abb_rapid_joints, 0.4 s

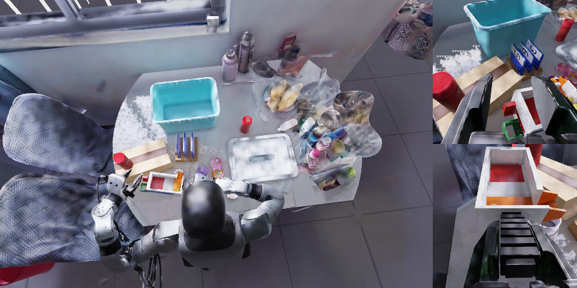R joints -44 -37 49 -35 47 32 10, 181 93 130, 13 95 -30, 98 -16 -9, 22. L joints 22 63 83 -32 -73 65 -42, 215 262 253, 83 -43 -37, -46 -89 0, 40. Camera -21 -20 1068, 37 -2 -93, -8 -100 -1
T_ROB_R: MoveAbsJ [-43.7,-37.2,48.5,-35.3,47.5,32.2,9.9], vmax, fine, tool0;
T_ROB_R: g_MoveTo 22.0;
T_ROB_L: MoveAbsJ [22.2,63.0,82.8,-31.7,-73.0,65.0,-42.0], vmax, fine, tool0;
T_ROB_L: g_MoveTo 39.5;

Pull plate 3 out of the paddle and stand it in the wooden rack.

T_ROB_R: MoveAbsJ [-42.9,-35.6,50.1,-32.9,45.7,29.0,12.9], vmax, fine, tool0;
T_ROB_R: g_MoveTo 0.0;
T_ROB_L: g_MoveTo 40.2;
